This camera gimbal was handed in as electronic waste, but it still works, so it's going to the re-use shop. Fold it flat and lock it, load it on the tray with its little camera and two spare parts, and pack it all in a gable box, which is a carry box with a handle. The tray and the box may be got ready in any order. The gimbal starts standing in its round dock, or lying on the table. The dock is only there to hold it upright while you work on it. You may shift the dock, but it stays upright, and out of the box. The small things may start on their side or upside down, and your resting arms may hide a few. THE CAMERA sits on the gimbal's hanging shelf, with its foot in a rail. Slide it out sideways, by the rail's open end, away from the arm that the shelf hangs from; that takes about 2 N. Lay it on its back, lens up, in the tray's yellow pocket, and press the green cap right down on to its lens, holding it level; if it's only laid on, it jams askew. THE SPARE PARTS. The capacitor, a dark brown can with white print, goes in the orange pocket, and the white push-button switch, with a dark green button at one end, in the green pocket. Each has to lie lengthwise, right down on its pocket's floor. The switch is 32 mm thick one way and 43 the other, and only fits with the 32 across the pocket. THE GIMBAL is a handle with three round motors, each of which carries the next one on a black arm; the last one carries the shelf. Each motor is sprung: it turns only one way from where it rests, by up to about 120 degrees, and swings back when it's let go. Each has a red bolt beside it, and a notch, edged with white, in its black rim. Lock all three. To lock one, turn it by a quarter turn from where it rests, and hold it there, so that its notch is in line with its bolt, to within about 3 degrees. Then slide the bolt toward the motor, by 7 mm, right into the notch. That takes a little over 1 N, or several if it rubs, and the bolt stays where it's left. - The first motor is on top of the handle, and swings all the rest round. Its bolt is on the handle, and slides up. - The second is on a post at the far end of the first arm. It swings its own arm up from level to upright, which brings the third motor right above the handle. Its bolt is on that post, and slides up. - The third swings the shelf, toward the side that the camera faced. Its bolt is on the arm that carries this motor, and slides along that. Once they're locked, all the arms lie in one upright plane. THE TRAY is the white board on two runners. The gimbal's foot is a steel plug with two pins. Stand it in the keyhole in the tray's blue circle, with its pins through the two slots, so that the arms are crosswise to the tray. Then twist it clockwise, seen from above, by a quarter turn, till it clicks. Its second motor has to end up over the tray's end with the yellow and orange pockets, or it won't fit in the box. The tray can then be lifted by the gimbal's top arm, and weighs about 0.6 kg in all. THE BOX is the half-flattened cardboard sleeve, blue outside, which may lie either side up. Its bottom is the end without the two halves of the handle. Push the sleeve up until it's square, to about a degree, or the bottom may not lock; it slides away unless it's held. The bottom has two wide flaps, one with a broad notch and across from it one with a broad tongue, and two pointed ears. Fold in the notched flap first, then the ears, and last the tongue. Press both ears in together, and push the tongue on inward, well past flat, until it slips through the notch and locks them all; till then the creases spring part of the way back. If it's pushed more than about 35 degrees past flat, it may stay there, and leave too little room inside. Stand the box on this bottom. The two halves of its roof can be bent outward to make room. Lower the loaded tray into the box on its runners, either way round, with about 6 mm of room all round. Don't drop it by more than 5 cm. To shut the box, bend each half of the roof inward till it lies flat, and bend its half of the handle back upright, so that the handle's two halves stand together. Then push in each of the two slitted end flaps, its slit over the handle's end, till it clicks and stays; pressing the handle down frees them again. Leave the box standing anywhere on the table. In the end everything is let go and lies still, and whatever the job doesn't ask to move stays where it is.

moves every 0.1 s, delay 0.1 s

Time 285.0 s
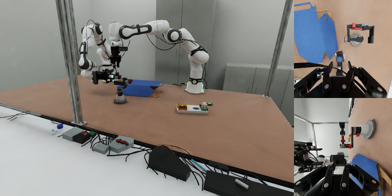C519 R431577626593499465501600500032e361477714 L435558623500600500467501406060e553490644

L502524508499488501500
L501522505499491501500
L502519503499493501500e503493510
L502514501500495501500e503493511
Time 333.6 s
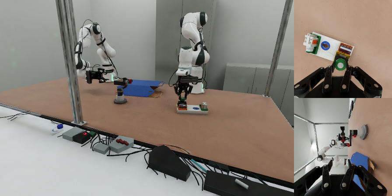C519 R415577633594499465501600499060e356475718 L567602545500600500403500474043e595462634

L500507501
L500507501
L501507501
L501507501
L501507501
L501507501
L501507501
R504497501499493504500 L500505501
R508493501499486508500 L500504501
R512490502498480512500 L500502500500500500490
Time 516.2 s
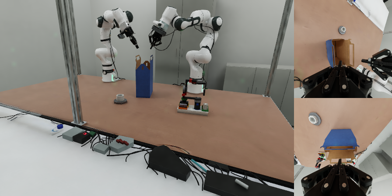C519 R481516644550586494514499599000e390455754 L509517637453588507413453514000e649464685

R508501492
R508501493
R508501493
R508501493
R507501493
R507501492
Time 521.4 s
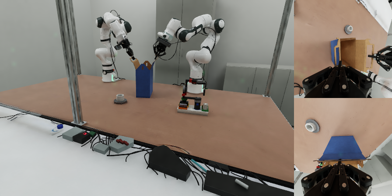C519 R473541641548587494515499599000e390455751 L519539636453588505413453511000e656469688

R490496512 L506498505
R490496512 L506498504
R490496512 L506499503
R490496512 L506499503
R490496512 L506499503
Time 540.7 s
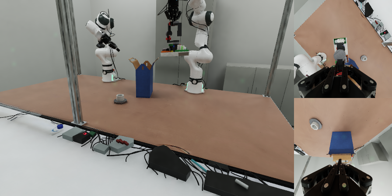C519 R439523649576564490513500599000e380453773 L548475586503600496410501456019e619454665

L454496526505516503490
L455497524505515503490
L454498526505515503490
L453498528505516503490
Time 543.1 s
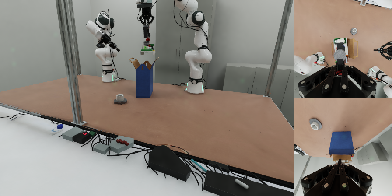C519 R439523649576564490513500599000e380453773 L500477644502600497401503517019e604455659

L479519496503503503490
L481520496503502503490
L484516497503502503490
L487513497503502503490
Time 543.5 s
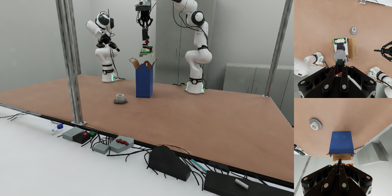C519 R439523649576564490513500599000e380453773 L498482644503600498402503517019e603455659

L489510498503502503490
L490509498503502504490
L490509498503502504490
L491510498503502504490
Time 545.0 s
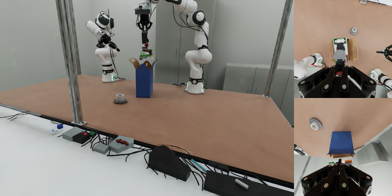C519 R439523649576564490513500599000e380453773 L496488644503600497402503517019e606455661

L494500499503502502490
L497500498
L498500500
L498500500
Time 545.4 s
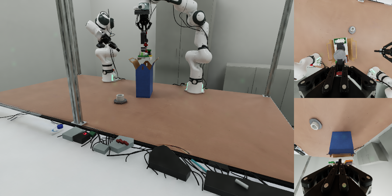C519 R439523649576564490513500599000e380453773 L495488643501600499402501519019e606455660

L498500500
L498500500
L498500500
hold
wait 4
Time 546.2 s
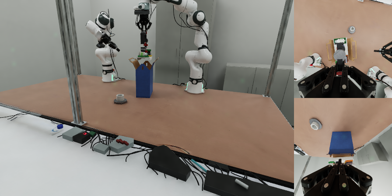C519 R439523649576564490513500599000e380453773 L495488643500600500402500519019e606455660

hold
hold
hold
hold
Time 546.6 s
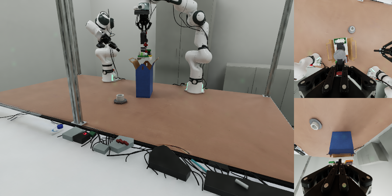C519 R439523649576564490513500599000e380453773 L495488643500600500402500520019e606455660

hold
L499502501
L499504501
L499506502
L500507503500501500490
L500512502
L501515502
L502518501
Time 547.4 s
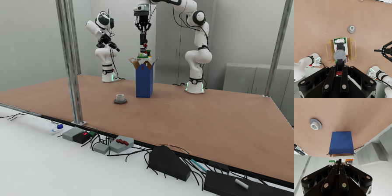C519 R439523649576564490513500599000e380453773 L494491644500600500402500520019e606455660

L504519501
L506522500
L508525500
L509528500
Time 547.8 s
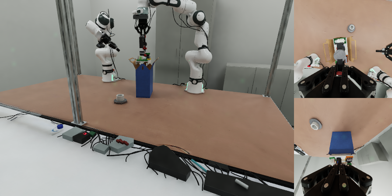C519 R439523649576564490513500599000e380453773 L492497644500600501402500521019e606455661

L510530499
L510533498
L510536498
L510541498
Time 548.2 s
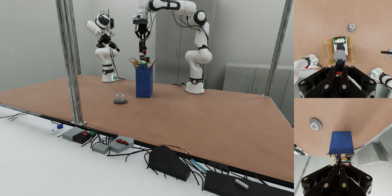C519 R439523649576564490513500599000e380453773 L492505644500600501402500521019e608455663

L510544499
L510532499
L510532499
L510533500
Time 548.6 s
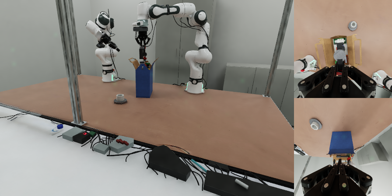C519 R439523649576564490513500599000e380453773 L492520644501600501402501520019e610455664

L509525500
L510530501
L509533502
L508525503
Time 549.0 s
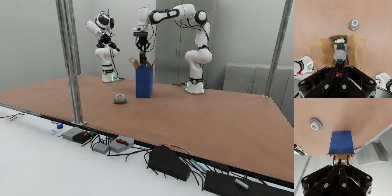C519 R439523649576564490513500599000e380453773 L492530643501600501402500520019e610455665

L508530504
L508533505
L507525505
L507530505
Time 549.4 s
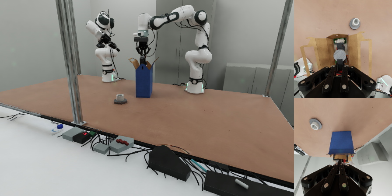C519 R439523649576564490513500599000e380453773 L493539643500600500402500519019e610455665

L505534505
L504527506
L503532506
L502532506
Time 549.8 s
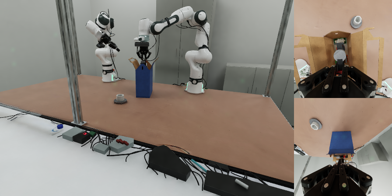C519 R439523649576564490513500599000e380453773 L494549643500600500402500519019e610455665

L500530506
L500529505
L499525505
L499522504
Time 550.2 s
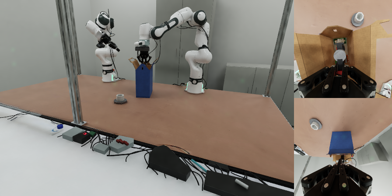C519 R439523649576564490513500599000e380453773 L495558643499600501402499520019e609455664

L500515504
L500512503
L500510502
L500510502497501499490
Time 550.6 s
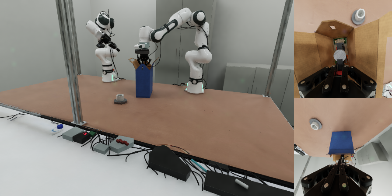C519 R439523649576564490513500599000e380453773 L495563643499600502402499520019e607455662

L500511502497501499490
L500512502497501498490
L500512502497501498490
L500510501497500498490
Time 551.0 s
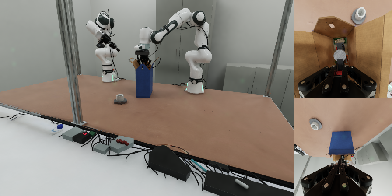C519 R439523649576564490513500599000e380453773 L495565644499600502402498520019e606455662

L500507501497500499490
L501505501496500498490
L502505501496500498490
L502505501496500498490
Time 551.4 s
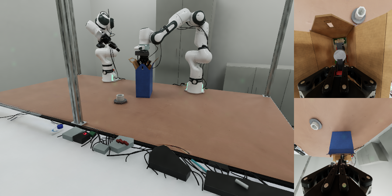C519 R439523649576564490513500599000e380453773 L494566644498600503402498520019e606455661

L502505501497500498490
L502505501497501498490
L502505501497501498490
L502505501497501498490
L502505501497501498490
L502505501497501498490
L502505501497500498490
L502504501
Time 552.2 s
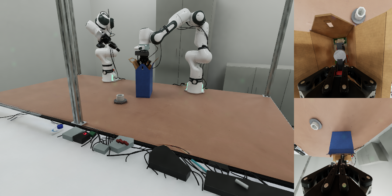C519 R439523649576564490513500599000e380453773 L494567644499600501402499520019e606455661

L502504501
L502504500
L502504500
L502504500
L502504500
L502503500
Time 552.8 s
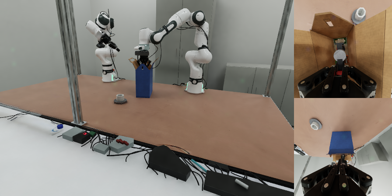C519 R439523649576564490513500599000e380453773 L494567644499600500402499520019e606455661

L502503499
L502503499
L502503499
L502503499
L502503499
L502503499
L501503499
L500502499
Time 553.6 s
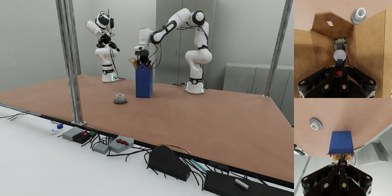C519 R439523649576564490513500599000e380453773 L494567644499600499402499520019e606455661

L500501500500500500490
L499500500
L500500500500500500521
L500500500500500500521
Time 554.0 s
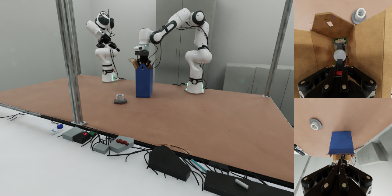C519 R439523649576564490513500599000e380453773 L494567644499600499402499520019e605455661

L500500500500500500521
L499500502500500500514
L499498503
L498497504
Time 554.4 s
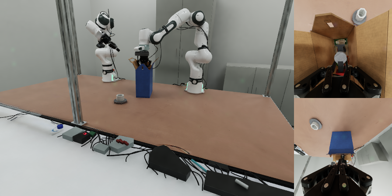C519 R439523649576564490513500599000e380453773 L494568643500600499402500520040e605455661

L498496504
L498496504
L498496504
L498496504
L498496503
L498496503
L499497502
L499497501
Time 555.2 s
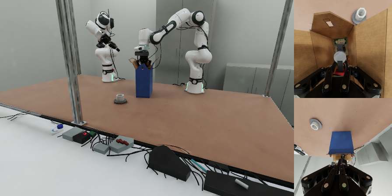C519 R439523649576564490513500599000e380453773 L494567644500600499402500520040e605455660

L500483501501498501500
L500468501501496500500
L501460501501495500500
L504451501501494500500
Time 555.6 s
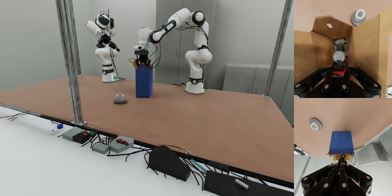C519 R439523649576564490513500599000e380453773 L493564644499600499402500519040e605455661

L507446501502493500500
L509450503502493500500
L512450501503495506540
L514451499505497513540
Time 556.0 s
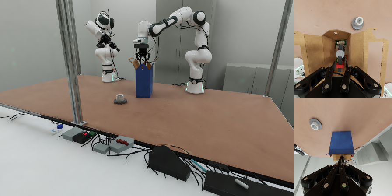C519 R439523649576564490513500599000e380453773 L492551643499600498401500513040e609455664

L517459499505499514540
L525460495504501518536
L530461495503501522524
L527472497502501519512
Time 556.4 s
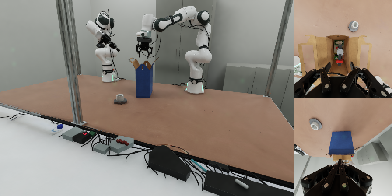C519 R439523649576564490513500599000e380453773 L494538641487599502401487510082e618455670

L529478497502501522500
L529483499502501525500
R507510501499500498500 L531487499503502528500
R515519501499500497500 L537488498503501529500
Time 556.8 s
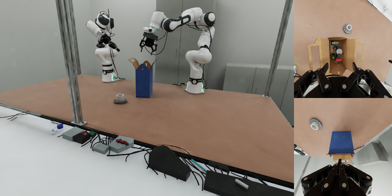C519 R439523649576564490513500599000e380453773 L498530640470595504405470509089e631457678

R522528501499500495500 L541488498502501530500
R525534499499500495500 L542488499502501531500
R527537497499500495500 L542491500502501532500
R528538494499499495500 L541493500502500532500
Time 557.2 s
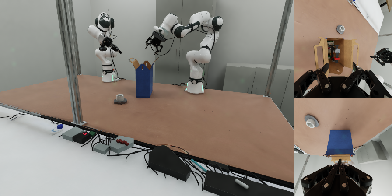C519 R443528651579561490513500599000e381453773 L506526638446584507417446508089e650464683

R529538493499499495500 L541501500501500525500e569557513
R529538492500499495500 L540507500500500517500e556555518
R530537491500500496500 L535514499499500511500
R531535491500500496500 L529517497499500508500
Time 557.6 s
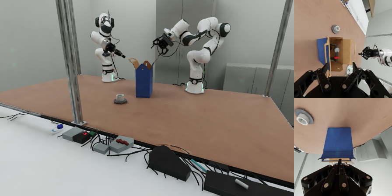C519 R452538652583555490512500599000e382453767 L517527638428569509432427506089e670477685

R531530490 L515521498499500506500
R531526490 L502524499499500505500e504504501
R530522490 L486525501499500505500e488482487
R531518488 L474527503498501504500
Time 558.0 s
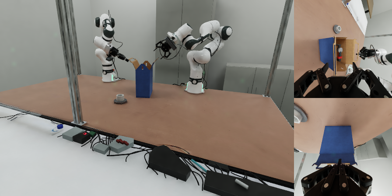C519 R458545652585552491511500599000e384453762 L521532638426567509434425506089e674483687

R533516487 L466530503498501502500
R534516485 L461534503
R536508484 L461522502
R537500483 L462508499
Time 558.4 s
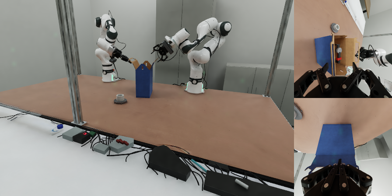C519 R467549652585553490511500599000e385454758 L514540640423564509437423507089e668473678

R533497483 L467498496e457472492
R529496484 L473493494e467481500
R525499486 L479494493
R523502487 L482497492498498502500
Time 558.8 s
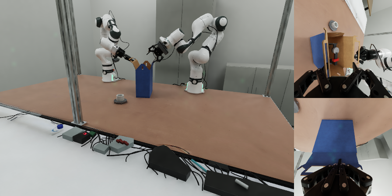C519 R474548651585553491510501599000e387454756 L505541642425565511435424507089e657464671

R524504487 L483498492498498502500
R524506487 L482500492498498502500
R525507487 L482502493498498501500
R526507487 L481504493498498501500
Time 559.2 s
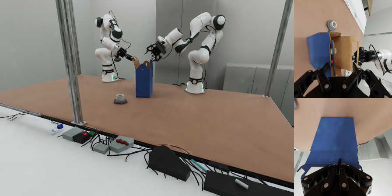C519 R478547650584553490510502599000e388455755 L501540642425565511435424506089e652462670

R527505487 L482505494498498501500
R527503487 L483506495498499502500
R525502487 L486506496498499502500
R521502487 L489505496e483494499
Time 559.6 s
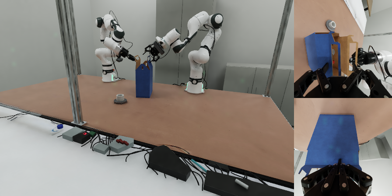C519 R482547650584553491510501599000e389455753 L497541642425565510435424506089e647460669

R520502488 L491504495e485495500
R519502488 L492504494
R520502488 L492504493497498501500
R521503489 L492505493497498501500
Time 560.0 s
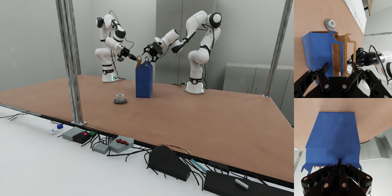C519 R485546649584553491510501599000e390455752 L494542643425565511436424506089e644458668

R520503489 L493505493498498501500
R517504489 L495504493
R514504489 L496503493
R512505490 L497502493498499501500
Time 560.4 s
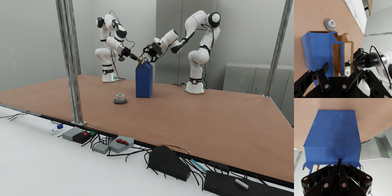C519 R487546649584553491510501599000e390456751 L493543643425565511435424506089e642458668

R512505490 L498501493498499502500
R511505491 L498501493498499502500
R509504492 L498501492498499502500
R507503493 L498501493498498501500
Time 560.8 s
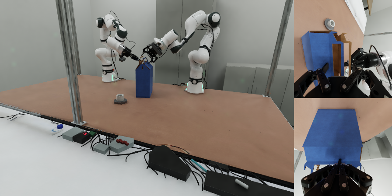C519 R488546648584553491511501599000e391456750 L493543643425565511435424507089e641458667

R506502494 L498501493498498501500
R506502495 L498501492498498501500
R505502496 L499501492498498501500
R504502496 L499502492498498501500
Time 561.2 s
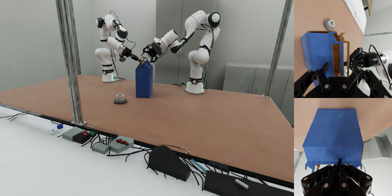C519 R489547647584553491511500599000e391456749 L493542643425565511436424507089e641457667

R504502496 L499502492498498501500
R504502496 L499502492498498501500
R503502497 L499502492498498501500
R502501497 L499502492498498501500
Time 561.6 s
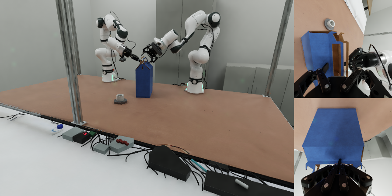C519 R490547647584553490511500599000e391456749 L493543643425565510436424507089e641457667

L499502494
L499501496
L499500498
L499499498
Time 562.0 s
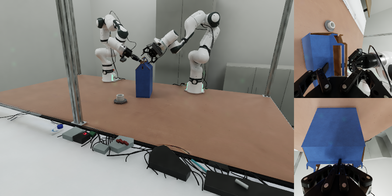C519 R490547646584553490511500599000e392457748 L493543641424564509436424507089e640457667

L499499498
L499499498
hold
hold
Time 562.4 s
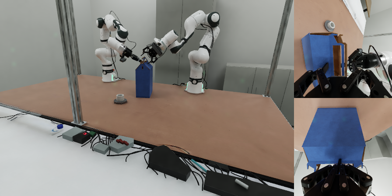C519 R490547646584553490512500599000e392457748 L493543641424564508436424507089e640457667

hold
hold
hold
hold
hold
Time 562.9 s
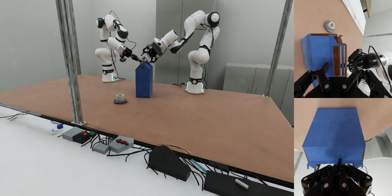C519 R490547646584553490512500599000e392457748 L492543641424564508436423507089e640457667

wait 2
R487492505
R475484509
R469480512
R464475523 L502502501499501492500
